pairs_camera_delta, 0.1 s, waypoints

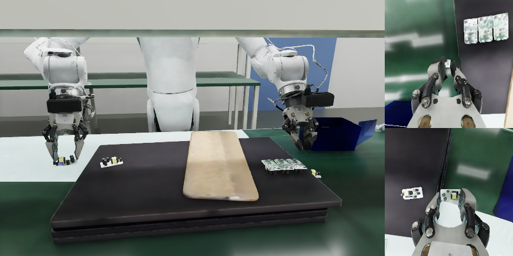R -309 71 617, 16 93 -33, -94 5 -32, 44. L 305 50 692, 5 94 -34, -100 6 2, 9. Camera 353, 0 -95 -31

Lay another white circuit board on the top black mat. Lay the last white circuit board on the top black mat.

R: position x=+20 y=-7 z=+24 rotation rx=+0.2 ry=-0.4 rz=+0.0 grip=-44 | L: position x=+20 y=+9 z=+6 rotation rx=+0.2 ry=-1.1 rz=-0.7 grip=+42
